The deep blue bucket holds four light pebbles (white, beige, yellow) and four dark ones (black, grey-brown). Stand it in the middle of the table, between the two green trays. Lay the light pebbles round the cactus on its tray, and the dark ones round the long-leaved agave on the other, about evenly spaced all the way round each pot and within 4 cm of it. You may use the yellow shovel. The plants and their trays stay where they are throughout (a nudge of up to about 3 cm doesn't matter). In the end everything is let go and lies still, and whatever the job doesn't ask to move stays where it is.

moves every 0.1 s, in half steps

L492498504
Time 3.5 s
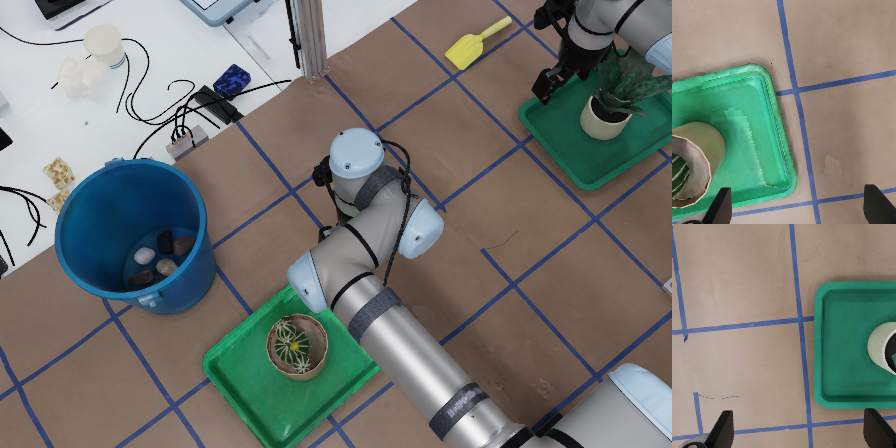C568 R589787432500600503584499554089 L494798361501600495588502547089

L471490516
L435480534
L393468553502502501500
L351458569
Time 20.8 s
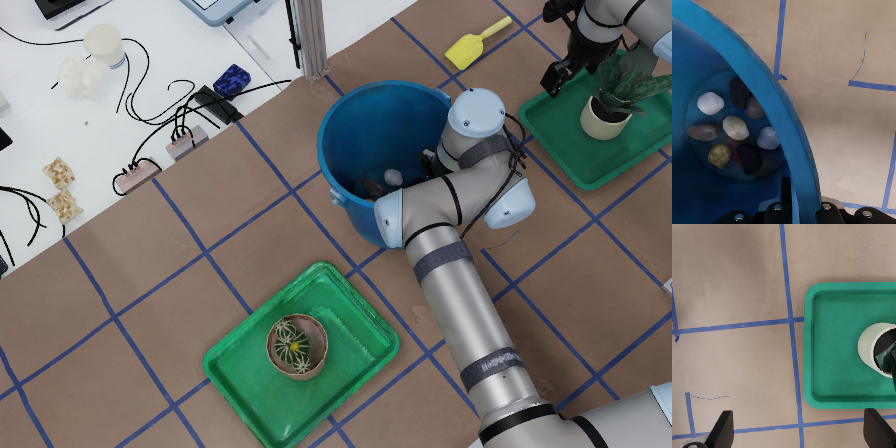C568 R593787435500600503584499554089 L531798386494600507569509429012

L545500476501514498490
L545502476501514498490
L545502476501514498490
L545502476500512500490
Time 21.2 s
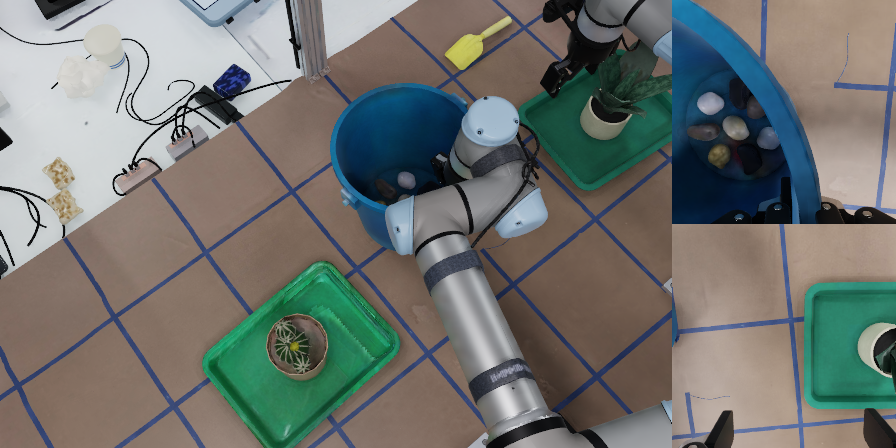C568 R593787435500600503584499554089 L536798383495600507565509425012

L544502478500512500490
L545500476498512499490
L545500476498510499490
L545500476498510499490
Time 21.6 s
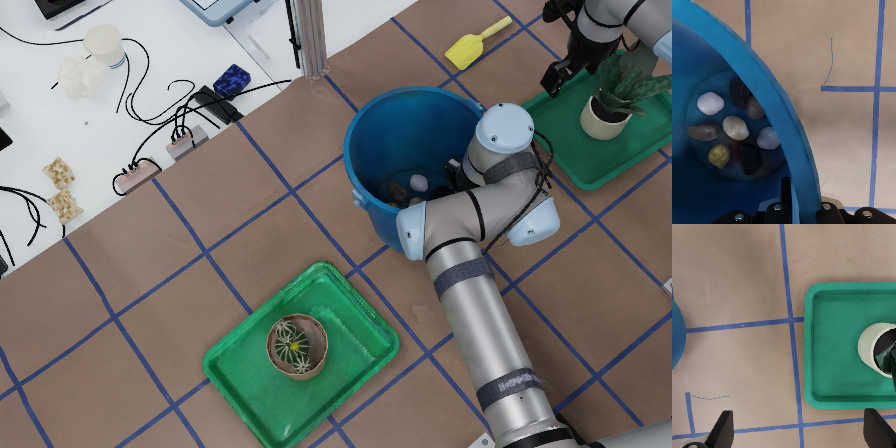C568 R593787435500600503584499554089 L542798380495600507561509421012

L545502476498510499490
L545502476500508500490
L545502476500508500490
L545502476500508500490
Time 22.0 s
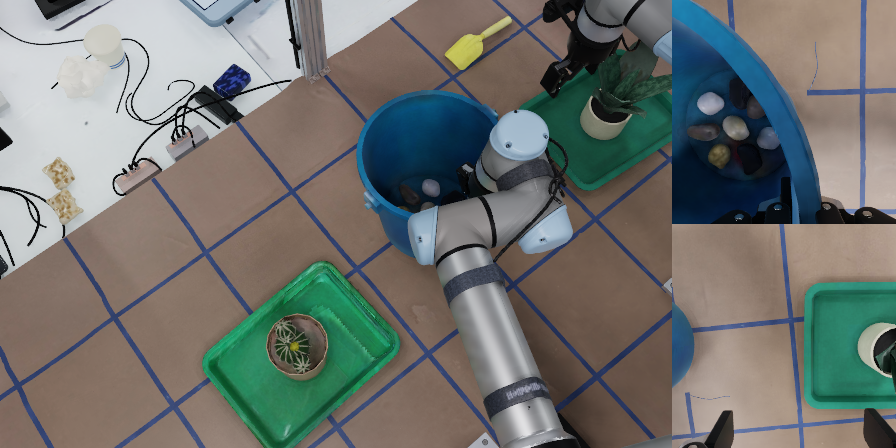C568 R593787435500600503584499554089 L547798377496600507558508419012

L544500478500506500490
L544500478
L546502479500504500490
L547502478
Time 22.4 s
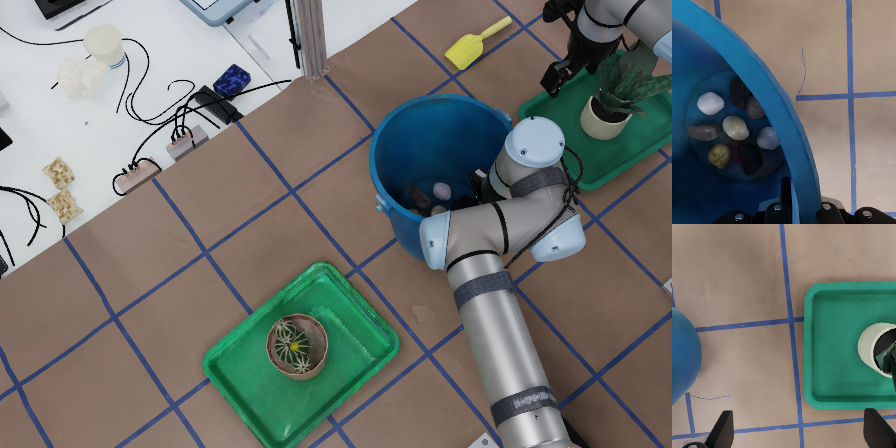C568 R593787435500600503584499554089 L553798374496600507557509418012

L544502478500504500490
L544508478
L543512480
L543516480
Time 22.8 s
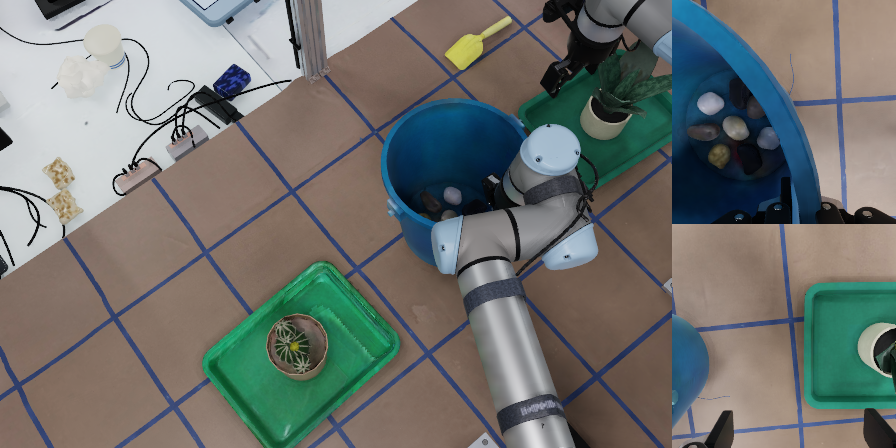C568 R593787435500600503584499554089 L558799371496600508556509417012

L543520480500502500490
L542520481
L538520483
L531522486
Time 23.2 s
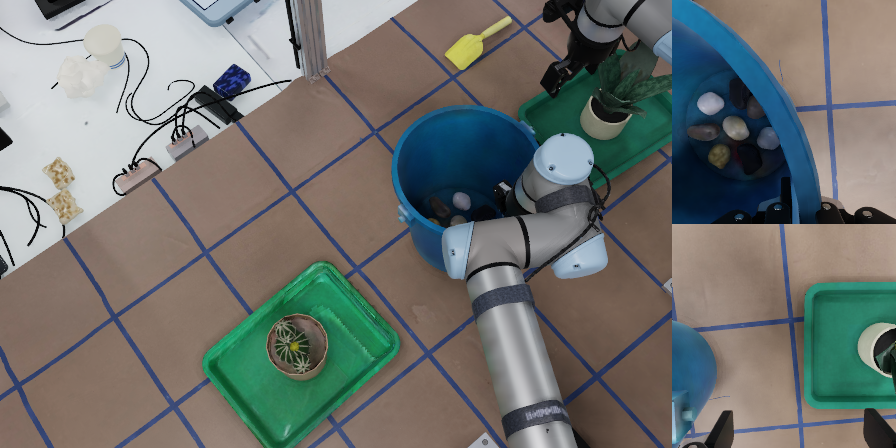C568 R593787435500600503584499554089 L562801369496600508555509417012

L523526490
L515526494
L510526497
L506524499
